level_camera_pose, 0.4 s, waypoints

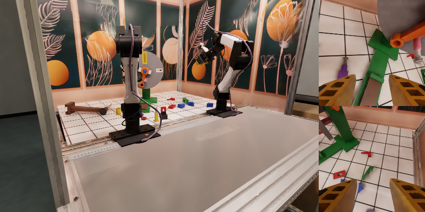R 281 35 1258, -58 62 53, 67 0 74, 46. L -162 158 1102, -7 58 81, 85 -39 35, 45. Camera 328, 0 26 96, 100 0 0
R570509564442562553567500574046 L459539525493558581585461535045

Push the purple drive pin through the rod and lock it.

L457557515477570568590489541045
